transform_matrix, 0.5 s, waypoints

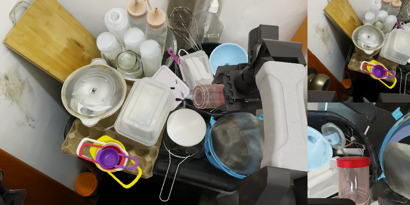R 513 -70 168, 25 13 -96, -89 -36 -28, 72. L 116 231 329, 78 20 -60, 25 -97 0, 18. Camera 125 -6 729, 48 15 -86, 28 -96 -1
right matrix: 0.381 -0.889 0.253 0.513 -0.924 -0.358 0.134 -0.070 -0.028 -0.285 -0.958 0.168; gripper: 0.072
left matrix: 0.576 0.254 0.777 0.116 0.152 -0.967 0.204 0.231 0.803 0.001 -0.595 0.329; gripper: 0.018

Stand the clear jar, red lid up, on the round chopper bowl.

right matrix: 0.402 -0.874 0.273 0.514 -0.915 -0.374 0.151 -0.068 -0.030 -0.311 -0.950 0.176; gripper: 0.074
left matrix: 0.576 0.254 0.777 0.116 0.152 -0.967 0.204 0.231 0.803 0.001 -0.596 0.329
